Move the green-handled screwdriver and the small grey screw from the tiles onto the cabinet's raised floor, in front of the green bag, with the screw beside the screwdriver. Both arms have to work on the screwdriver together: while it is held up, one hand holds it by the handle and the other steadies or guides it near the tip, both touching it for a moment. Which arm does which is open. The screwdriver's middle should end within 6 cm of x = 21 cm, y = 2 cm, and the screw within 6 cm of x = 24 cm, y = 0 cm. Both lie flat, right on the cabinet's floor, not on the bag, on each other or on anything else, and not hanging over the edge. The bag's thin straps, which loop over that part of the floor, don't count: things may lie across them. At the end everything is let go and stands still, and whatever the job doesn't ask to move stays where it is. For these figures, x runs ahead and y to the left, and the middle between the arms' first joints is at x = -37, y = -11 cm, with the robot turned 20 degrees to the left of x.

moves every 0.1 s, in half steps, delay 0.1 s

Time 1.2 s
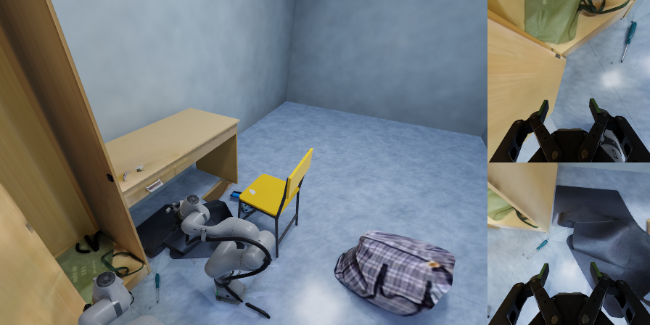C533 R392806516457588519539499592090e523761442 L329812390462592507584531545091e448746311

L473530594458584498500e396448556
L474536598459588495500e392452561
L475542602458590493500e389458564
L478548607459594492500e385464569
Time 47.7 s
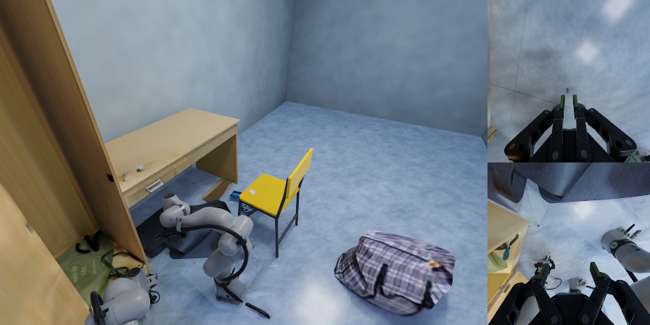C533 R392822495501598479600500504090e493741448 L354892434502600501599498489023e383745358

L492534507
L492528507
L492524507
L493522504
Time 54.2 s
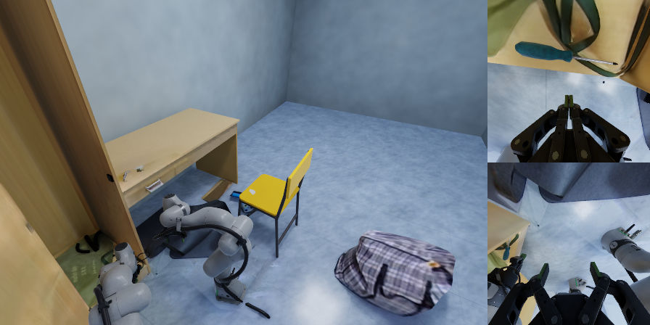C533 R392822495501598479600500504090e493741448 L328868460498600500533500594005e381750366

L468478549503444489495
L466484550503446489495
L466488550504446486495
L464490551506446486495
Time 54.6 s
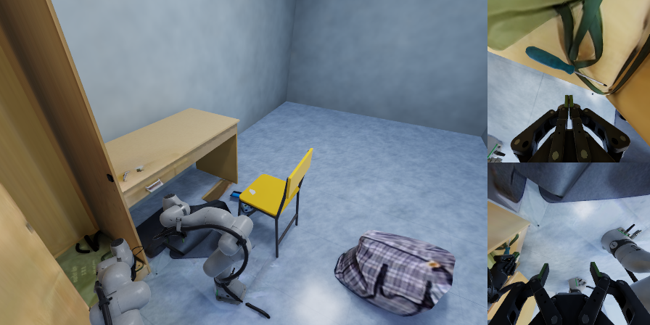C533 R392822495501598479600500504090e493741448 L322866466499600502506498600005e378754370

L462490552506446486495
L463490554506446486495
L463490554506446486495
L464490556506446486495
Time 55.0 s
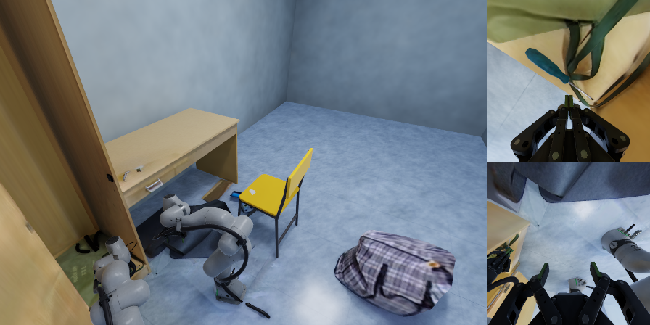C533 R392822495501598479600500504090e493741448 L316866472502600505478496597005e375759374

L464496556507452487495
L463504558507458487495
L476502545505472488495
L481510540504482491495
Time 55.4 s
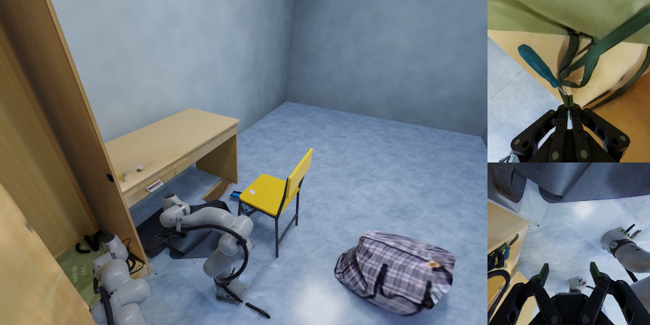C533 R392822495501598479600500504090e493741448 L310867479504600509455494589005e372764378

L487514534502488492495
L490514533502492492495
L493508524502494492495
L494506519501496493495
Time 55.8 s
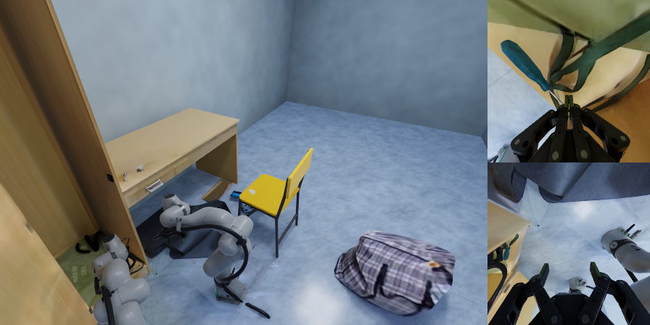C533 R392822495501598479600500504090e493741448 L308871483504599509450494586005e370770382

L496504514502498495495
L498504513502498495495
L499504510502500495495
L498504508503498494495
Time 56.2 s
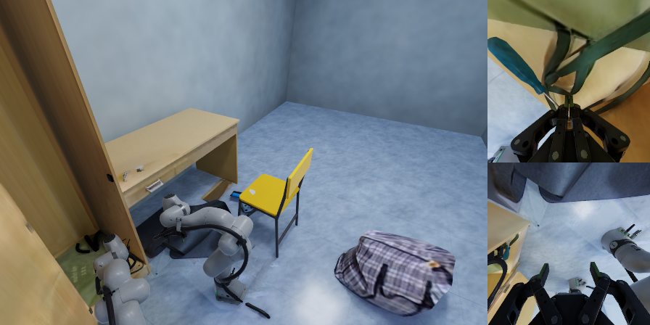C533 R392822495501598479600500504090e493741448 L307873485504599509449494586005e369773383

L497506506503498494495
L497502506503498494495
L497498506504498495495
L497494506504500495495
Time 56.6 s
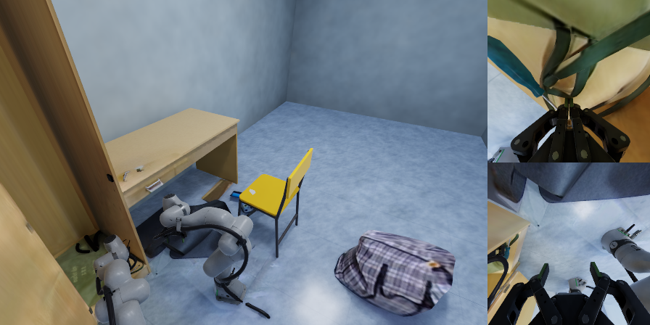C533 R392822495501598479600500504090e493741448 L307875485505600509449495586005e368774384

L498494505504500495495
L498494505504500495495
L498494505504500495495
L498494505
L497494504
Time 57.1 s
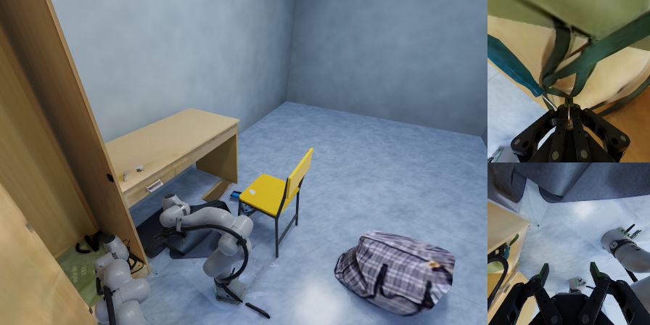C533 R392822495501598479600500504090e493741448 L307875485506599509448495585005e368774384

L496496502
L497496499
hold
hold
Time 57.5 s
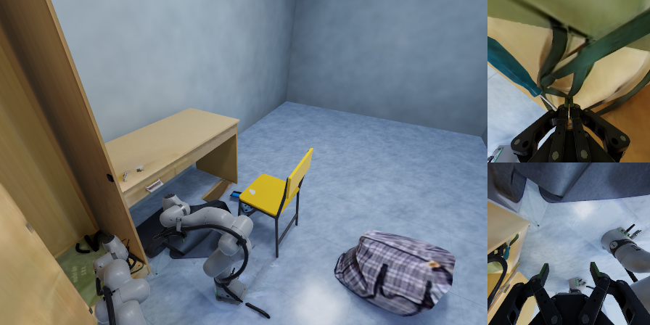C533 R392822495501598479600500504090e493741448 L307875486506599511449494586005e368774384

hold
L504500500
L504500500
L504500500
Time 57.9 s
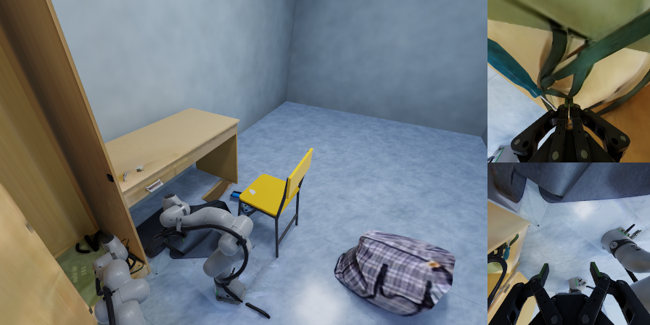C533 R392822495501598479600500504090e493741448 L307875486506599511449494586005e368774384

hold
hold
hold
hold
hold
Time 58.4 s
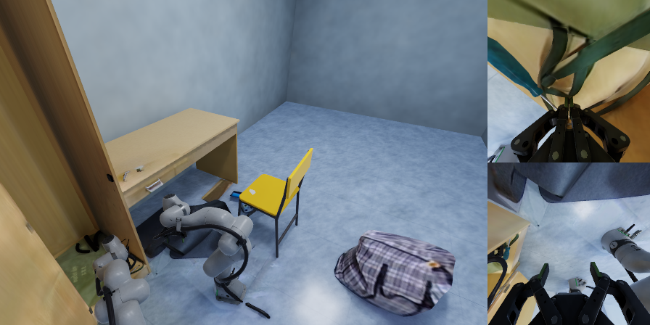C533 R392822495501598479600500504090e493741448 L307875486507599510449494586005e368774384

hold
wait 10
L500498500500498500514
L499498498500498500511
L499490498500498500510
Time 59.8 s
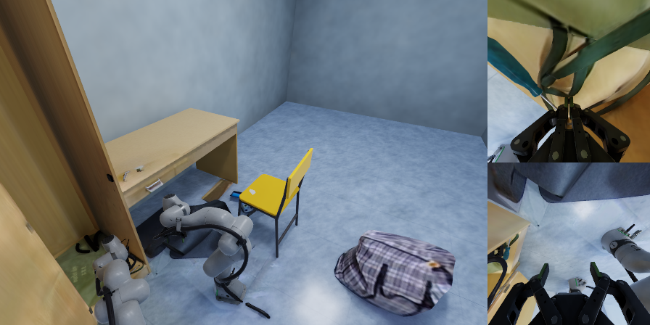C533 R392822495501598479600500504090e493741448 L307875486507599511449494586011e368774384

L499484498
L502460492498500501500
L506438486498502501500
L518414465495510503540
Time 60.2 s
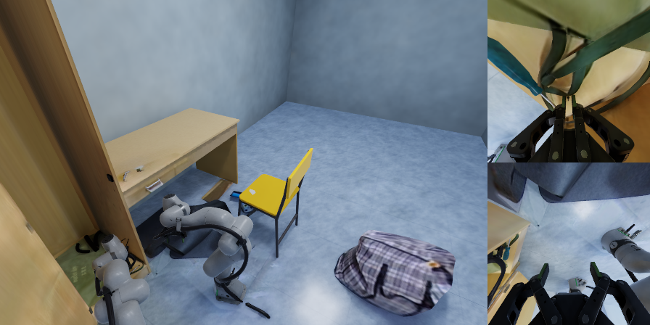C533 R392822495501598479600500504090e493741448 L307873486507599511449494586016e368774383

L529396448494516506540
L543388424489524508540
L559388402486532512530
L566400394486534512521
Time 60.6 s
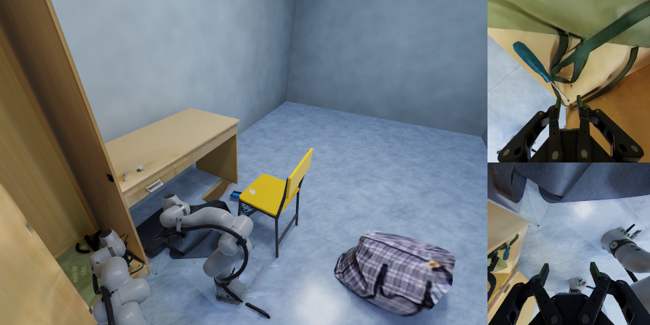C533 R392822495501598479600500504090e493741448 L309859482506599508455496589044e371766379

L567412393486532512510
L557438408490526510500
L545458423490520507500
L530482443494514506500
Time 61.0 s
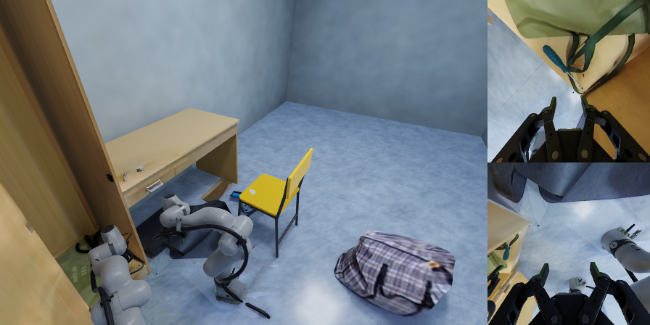C533 R392822495501598479600500504090e493741448 L317845472503600503468498595060e378755371

L518496458496508505500
L512504471496506505500
L508504477497504506500
L506502481498504505500
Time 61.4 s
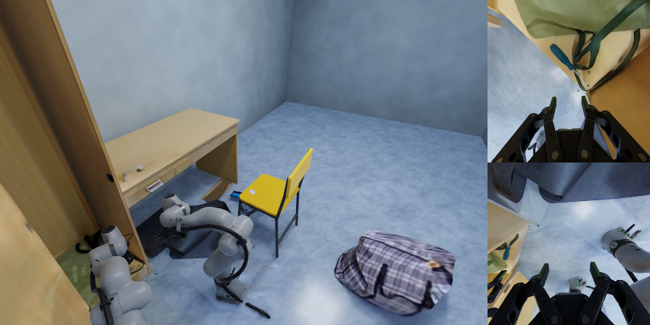C533 R392822495501598479600500504090e493741448 L319843468503600501471500596060e380751368

L505500484498504505500
L504498486
L502498492
L500498496
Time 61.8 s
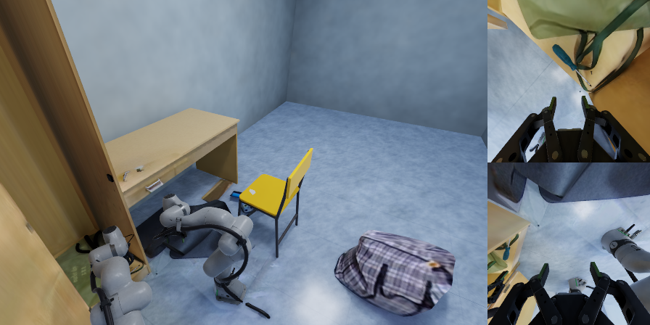C533 R392822495501598479600500504090e493741448 L320843466501600499472501596060e381751367

hold
L496502500
L496502500
L496502502
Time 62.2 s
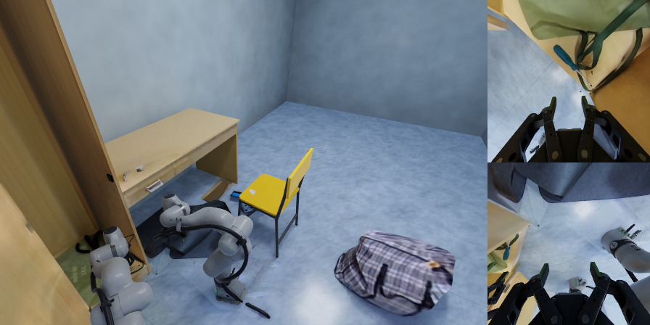C533 R392822495501598479600500504090e493741448 L320843466500600500472500596060e382750366

L497500504
L500500504
L500500504
L497500504
L497500504
L497500504
L497500504
L497500504
L497500504
L497500504
L497500504
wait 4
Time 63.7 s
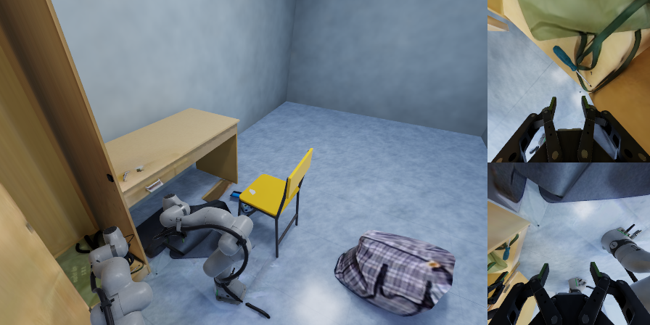C533 R392822495501598479600500504090e493741448 L319843466500600500472500596060e382750366

hold
hold
hold
hold
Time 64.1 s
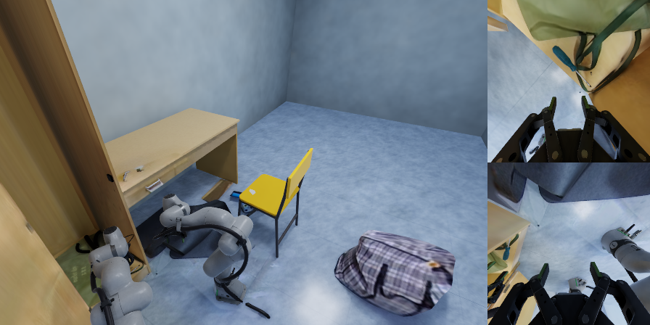C533 R392822495501598479600500504090e493741448 L319843466500600500472500596060e382750367

hold
hold
hold
hold
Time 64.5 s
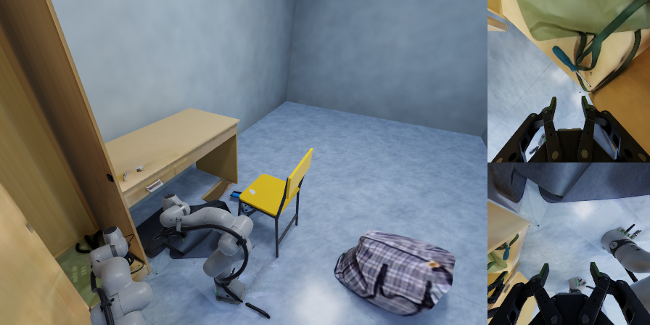C533 R392822495501598479600500504090e493741448 L319843466500600500472500596060e382750367

hold
hold
hold
hold
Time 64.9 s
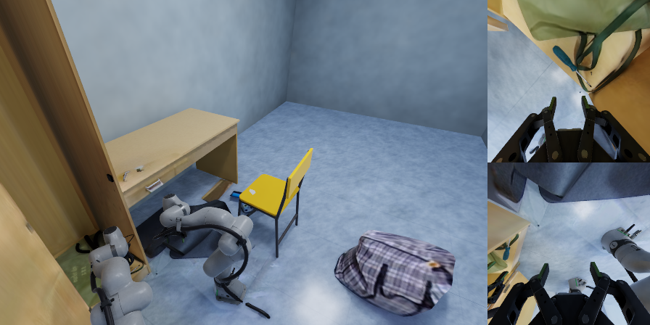C533 R392822495501598479600500504090e493741448 L319843466500600500472500596060e382750367

hold
hold
hold
hold
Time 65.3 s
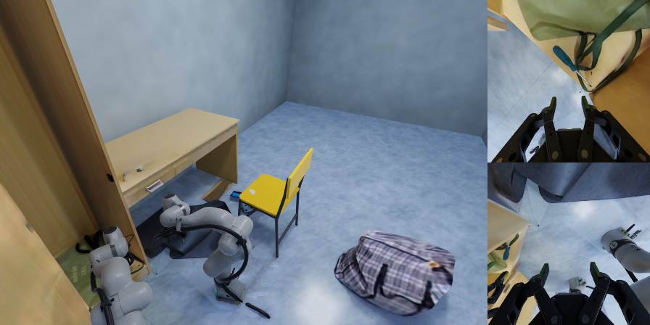C533 R392822495501598479600500504090e493741448 L319843466500600500472500596060e382750367

done
